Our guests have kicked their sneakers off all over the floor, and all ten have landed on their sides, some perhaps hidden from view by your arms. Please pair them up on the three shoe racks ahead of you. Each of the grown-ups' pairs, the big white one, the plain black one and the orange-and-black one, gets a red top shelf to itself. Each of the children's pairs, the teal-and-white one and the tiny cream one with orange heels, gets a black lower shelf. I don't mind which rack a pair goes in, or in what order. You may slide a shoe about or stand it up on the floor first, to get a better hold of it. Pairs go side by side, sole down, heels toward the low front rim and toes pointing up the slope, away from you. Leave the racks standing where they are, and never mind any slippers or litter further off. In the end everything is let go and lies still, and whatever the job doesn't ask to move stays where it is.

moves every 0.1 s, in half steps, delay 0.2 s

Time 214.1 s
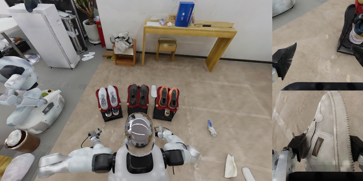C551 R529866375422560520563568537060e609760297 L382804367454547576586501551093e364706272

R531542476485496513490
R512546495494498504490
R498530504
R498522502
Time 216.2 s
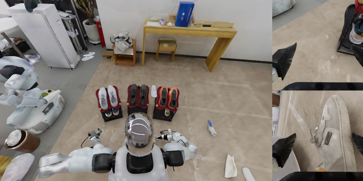C551 R549867364414550509551581530093e611756301 L382804367454547576586501551093e364706272

R546460429555508457500
R539490410563510450500
R524514391561510451500
R520526389557512453500
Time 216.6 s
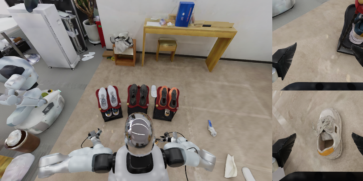C551 R563859362433564538573548549093e627740281 L382804367454547576586501551093e364706272

R511524414540510466500e475512418
R498522432523508481500e468524434
R503510474513506491500
R503508488
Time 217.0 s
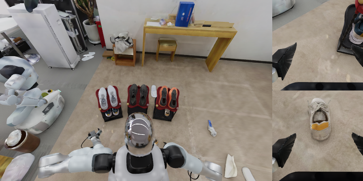C551 R568862346456561565584504554093e628735265 L382804367454547576586501551093e364706272

hold
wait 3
R493510512502498500500
R485520523502496500500
R476530535500494502494
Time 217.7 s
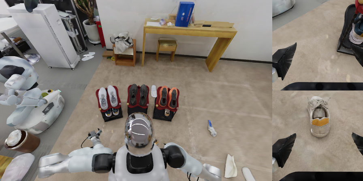C551 R568864344458560568585500552093e625737262 L382804367454547576586501551093e364706272

R472538542500492502494
R476534543502496500495
R480528535
R478524527
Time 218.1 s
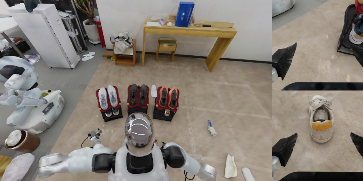C551 R564870351455560567583500556089e621744264 L382804367454547576586501551093e364706272

R478524527
R478524529
R478524527
R480524527
